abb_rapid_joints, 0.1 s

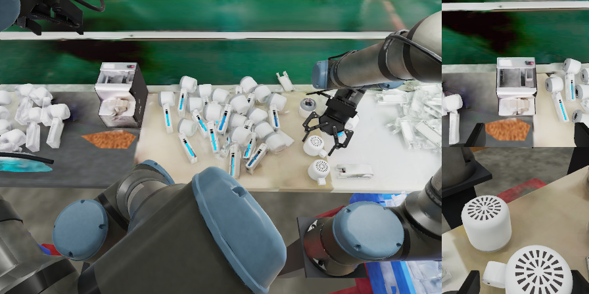R joints -89 -109 -121 -83 116 207, 301 -307 26, -62 45 -64, 59 81 0, 88. L joints -46 -53 -111 -86 71 41, 370 350 413, 48 -2 -88, -1 -100 2, 88. Camera -118 6 753, 51 0 -86, 0 -100 0
T_ROB_R: MoveAbsJ [-88.8,-109.0,-121.1,-82.6,116.3,206.5], vmax, fine, tool0;
T_ROB_R: g_MoveTo 87.6;
T_ROB_L: MoveAbsJ [-46.0,-53.2,-110.8,-86.3,71.3,40.5], vmax, fine, tool0;
T_ROB_L: g_MoveTo 87.6;

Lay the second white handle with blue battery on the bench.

T_ROB_R: MoveAbsJ [-89.0,-109.0,-120.8,-82.9,116.2,206.4], vmax, fine, tool0;
